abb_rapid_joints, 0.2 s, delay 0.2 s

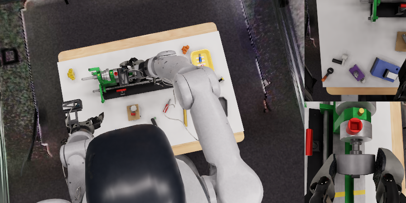R joints -169 98 91 -65 9 -11 -40, 488 3 115, 20 72 -66, 96 -2 27, 54. L joints 109 -95 -75 -140 103 6 -79, 312 179 220, 56 0 -83, 1 -100 1, 121. Camera 155 -49 1361, 14 -3 -99, -20 -98 0
T_ROB_R: MoveAbsJ [-169.3,97.8,90.7,-64.7,8.7,-11.2,-39.8], vmax, fine, tool0;
T_ROB_R: g_MoveTo 53.9;
T_ROB_L: MoveAbsJ [108.9,-95.4,-75.1,-139.8,102.8,5.8,-78.6], vmax, fine, tool0;
T_ROB_L: g_MoveTo 120.6;

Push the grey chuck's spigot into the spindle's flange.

T_ROB_R: MoveAbsJ [-169.6,98.4,91.2,-64.0,9.3,-11.5,-39.1], vmax, fine, tool0;
T_ROB_R: g_MoveTo 13.2;
